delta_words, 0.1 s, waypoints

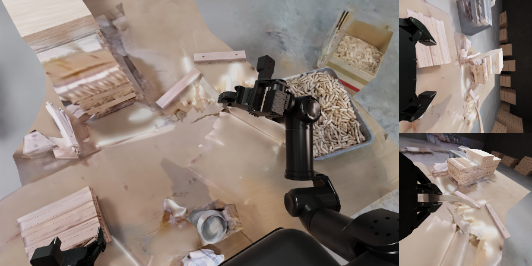R 83 784 418, -59 73 35, 76 64 -5, 19. L -329 768 4, -18 59 79, 98 0 22, 107. Camera 1015, 0 93 36, 100 0 0

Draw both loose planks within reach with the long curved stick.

R left 87 up 44 away 74 tipnear 18 cw 8 tipleft 10 close 19
